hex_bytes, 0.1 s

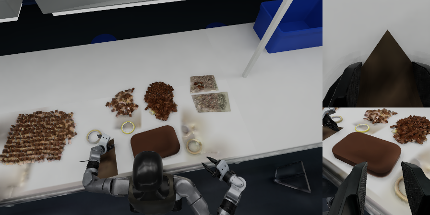R 204 949 227, -69 28 67, 70 0 72, 33. L -348 1206 408, 21 79 58, 93 2 -36, 50. Camera 1217, -1 87 49, 100 1 0

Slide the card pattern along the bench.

80080080080080080096679981D7B48038047F8636
